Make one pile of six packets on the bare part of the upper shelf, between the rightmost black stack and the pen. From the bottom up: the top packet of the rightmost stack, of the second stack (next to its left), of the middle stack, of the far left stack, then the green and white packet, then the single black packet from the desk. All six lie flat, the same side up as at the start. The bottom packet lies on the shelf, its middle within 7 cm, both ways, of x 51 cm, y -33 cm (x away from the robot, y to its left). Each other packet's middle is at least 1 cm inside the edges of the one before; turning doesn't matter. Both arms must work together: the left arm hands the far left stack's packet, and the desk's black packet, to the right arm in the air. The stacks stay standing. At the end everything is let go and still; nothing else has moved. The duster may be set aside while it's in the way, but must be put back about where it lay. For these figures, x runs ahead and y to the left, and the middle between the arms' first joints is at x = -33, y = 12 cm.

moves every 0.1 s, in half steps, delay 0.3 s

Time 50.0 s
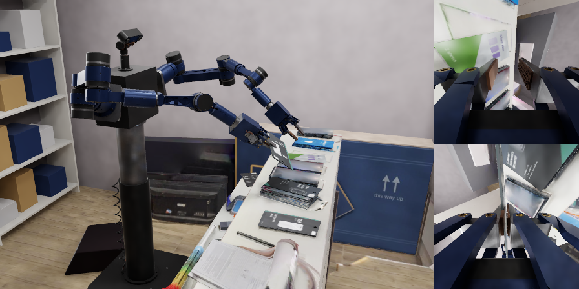C520 R549633611578559520438575524002 L593651691570565469561424478034

R501518354480522503500 L510546498
R499520355480524503500 L504524499
R500520357482522503500 L500508500
R500536368482520503500
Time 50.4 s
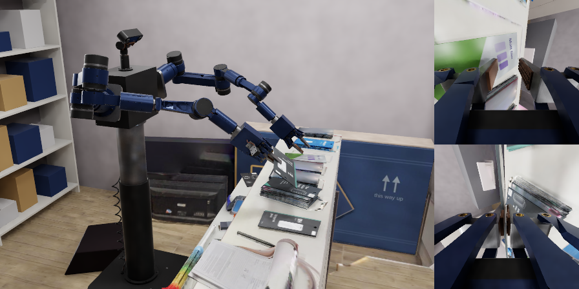C520 R550637579579562498440577523002 L598665690572565473561424478034

R499552377484518502500
R498582432493510503500
R499604479
R487594505
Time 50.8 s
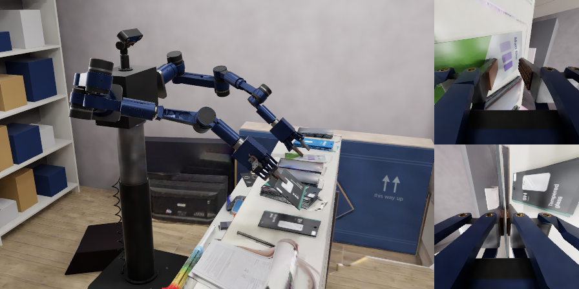C520 R550642548575561476443579522002 L598667690571565473561424477034

R475574507
R479556508
R485546506
R492524501498500501517
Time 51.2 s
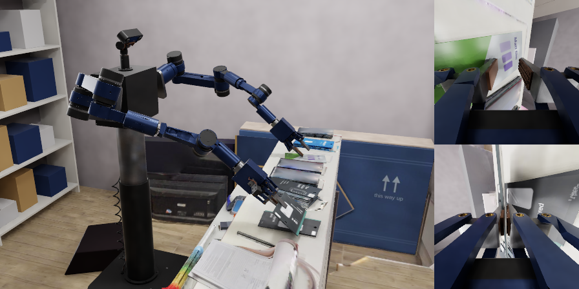C520 R549660544574561473443579523002 L598667690571565473561424477034

R500500500500500500515
R500500500500500500513
R504498505
R498506501
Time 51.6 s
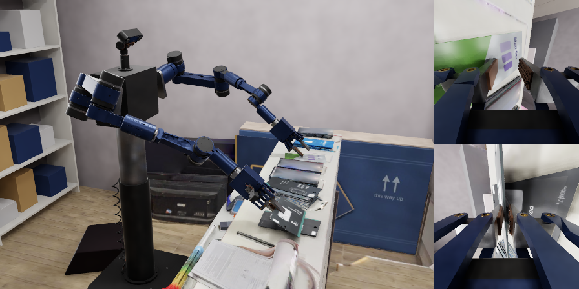C520 R547665544574561472443579522013 L598667690571565473561424477034

hold
hold
L500502500
L500504500
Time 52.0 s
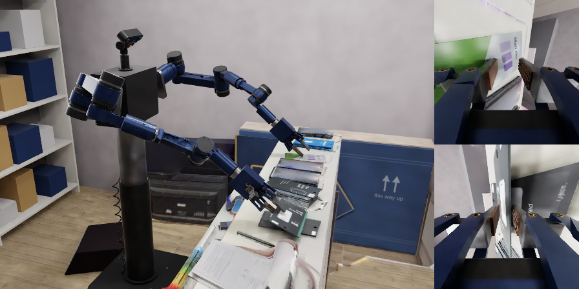C520 R547664544575560473444580522020 L598667690571565473561424477034

L500504500
L500504500
L500504500
L500506500
L500506500
L500506500
L500500500
hold
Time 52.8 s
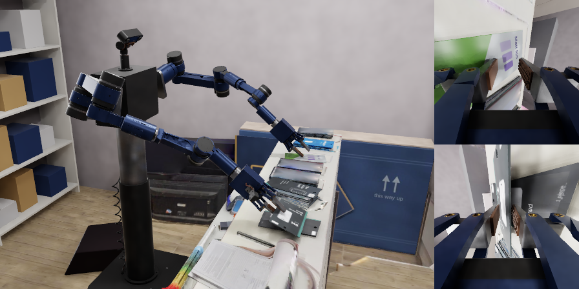C520 R547664544575560473444580522020 L598668690571565473560424477034

hold
hold
R493506503 L500504500
R482514504499500503500 L500506500
R464496511 L489504504
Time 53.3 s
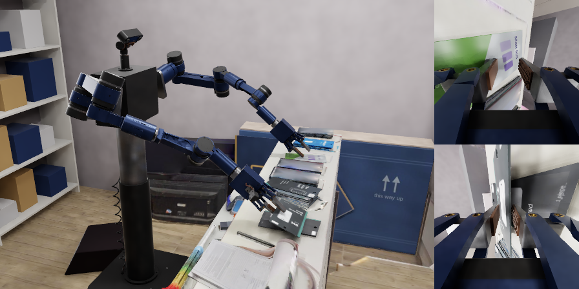C520 R547664544575560473444580522020 L599668689572564473560423477034

R451470518 L478502508
R446434522 L471502513
R447406528 L467500514
R463422522 L463500516
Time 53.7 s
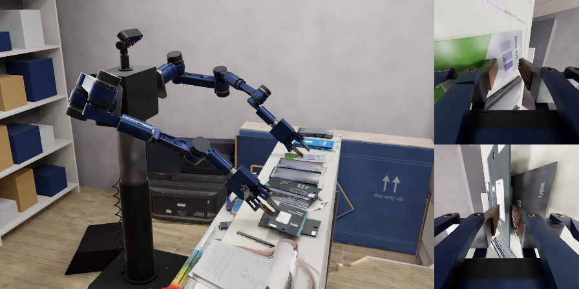C520 R543666547574561473443579522020 L598668690572564473560423477034

R479448512 L463502516
R490476502 L463502516
R498492501 L465500515
L465500515
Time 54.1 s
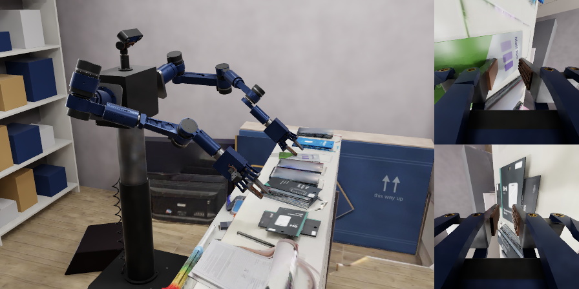C520 R532651552574561473443579522020 L591668693572564473560423478034

L463502516
L463502516
L465500515
L465500515
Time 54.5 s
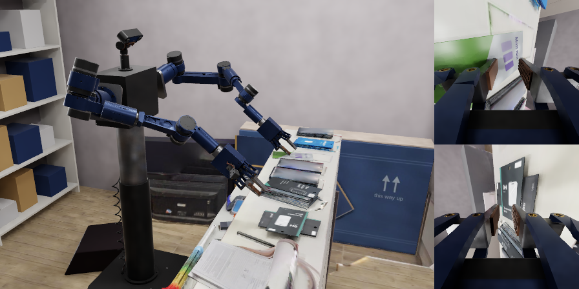C520 R532649553574562473442579522020 L584668696572564473560423477034

L463502514
L463500514
L463502516
L469502514
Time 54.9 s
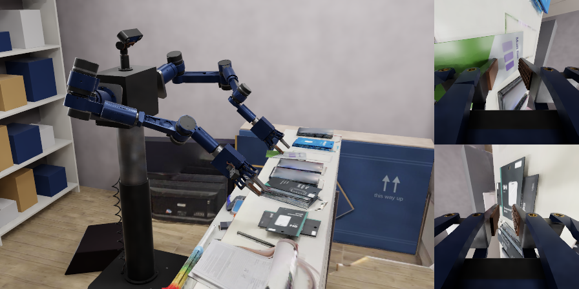C520 R532649553574561473442579522020 L576668699572564473560423477034

L472502510
L476488509
L479476508
L455482517
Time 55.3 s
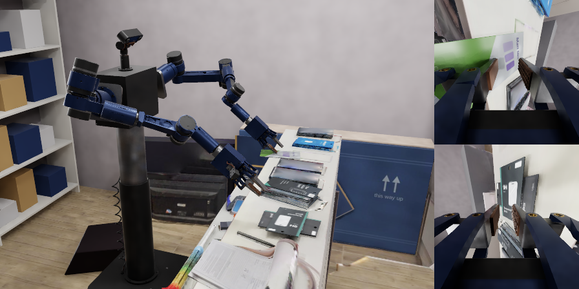C520 R532649553574561473442579522020 L569668702572564473559423477033

L431492526
L419498528
L417498529
L443516519
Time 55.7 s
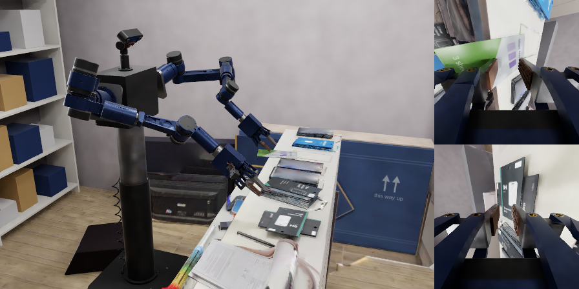C520 R532649553574561473442579522020 L559666705571565473561424477034

L469534507
L488538502
L502536499
L502522499
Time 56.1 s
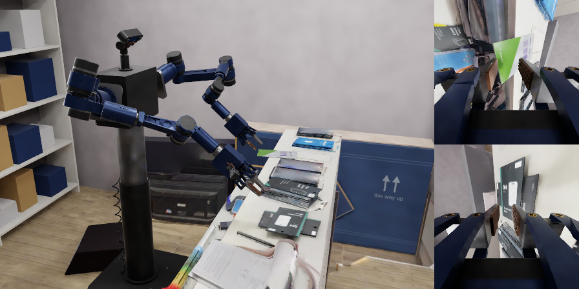C520 R532649553574561473442579522020 L546668710572564473560423477034

L500506500
hold
hold
L514502497
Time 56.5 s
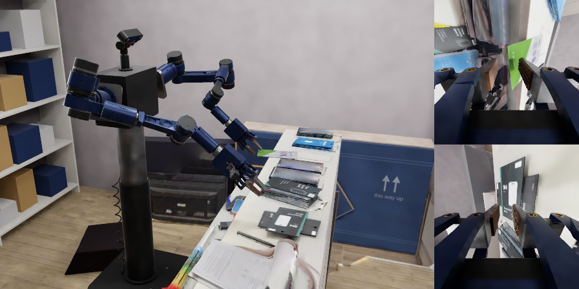C520 R532649553574561473442579522020 L545674711571565473560424477034

L527502492
L533502490
L533504490
L514504497500498500477
L495500504500498500477
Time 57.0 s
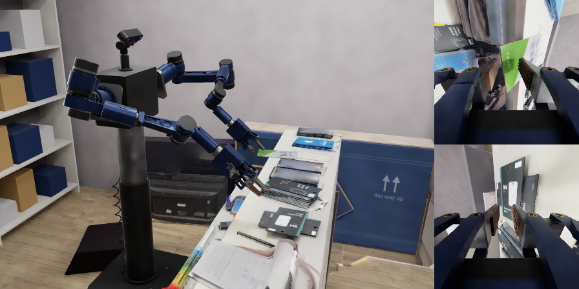C520 R532649553574561473442579522020 L549673709572564473560423478034

L491500503500500500485
L496500501500500500494
L500500500500500500494
L500500500500500500494
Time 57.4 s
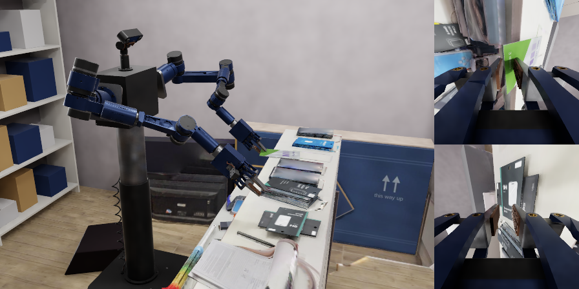C520 R532649553574561473442579522020 L552674708572564473560423479018

L500500500500500500504
R500496517504496500510 L502482499500500500490
R503492535506494500510 L504466499
R508480574510488498507 L507434497
R510474607516482498500 L509410497500500500492
R513468627520478497500 L515388494499500498493
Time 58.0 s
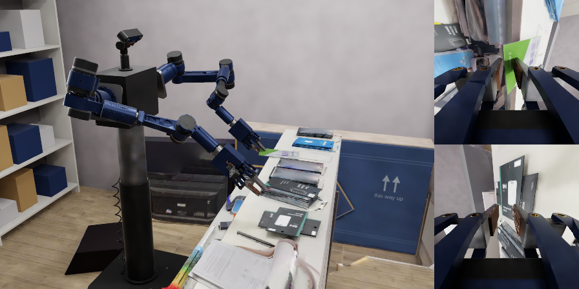C520 R532649555574562475442578522025 L551672708572564473561423478017

R514466634520476497500 L519378493499500498495
R513464638522476496500 L514366493
R514462640522476496500 L506358493496502501500
R513464638522476496500 L496386472482520509500
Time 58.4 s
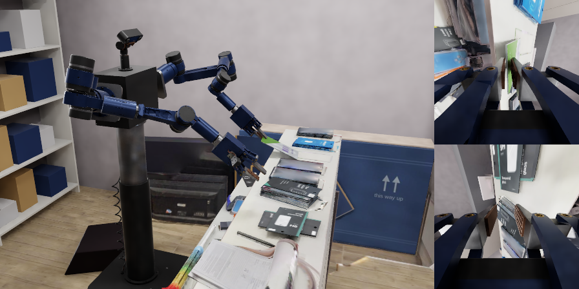C520 R534643577577563493440576523029 L553653707572565473561424477007

R514464640522476496500 L489414453468536516500
R514466640522476496500 L490448455465538521500
R514466640522476496500 L492468456465538521500
R513466638521476499500 L491482459469536520500
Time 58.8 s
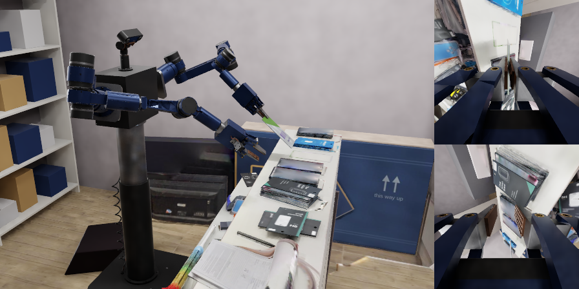C520 R536637603578561514438574524029 L553630704568565465561424477003

R512466641521476499500 L492484462469532520500
R511466633520478497500 L497490474478522515500
R511470622518480497500 L501498487486512509500
R509480586515486499500 L499500492493506505500
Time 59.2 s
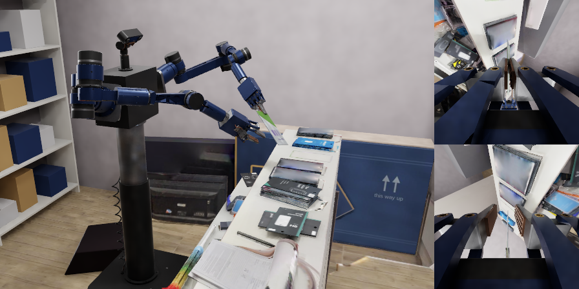C520 R539629636574554540434572524029 L548621691538559429565428475003

R505488558508490499500
R501494525
R501498508
hold
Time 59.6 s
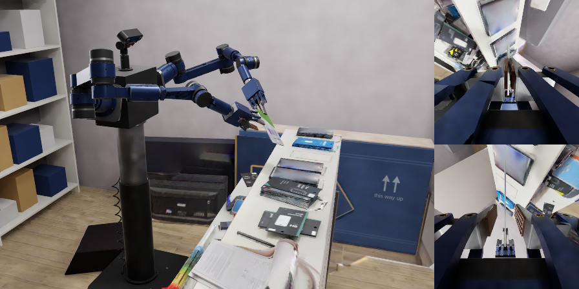C520 R541624658569547555433570524029 L548620688528554421567430475003

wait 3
R507506506
R516510513
R526520524
R535526532
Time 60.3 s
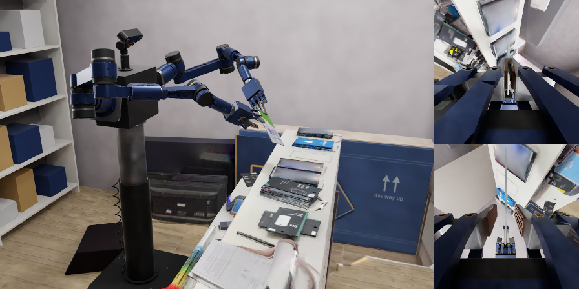C520 R541623660568547557433570523029 L548620688528554421567430475003

R528522528
R518516521
R510508509501500502477
R501504504501500502477
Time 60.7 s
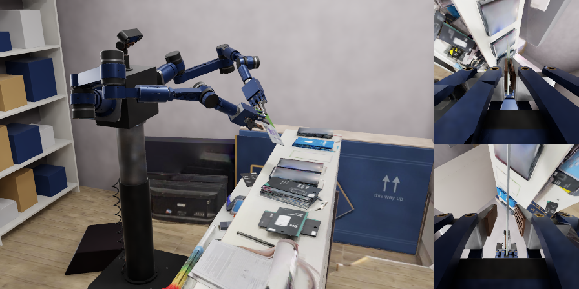C520 R547626665568546557433570523029 L548620688528554421567430475003

R500502500500500500485
hold
hold
hold
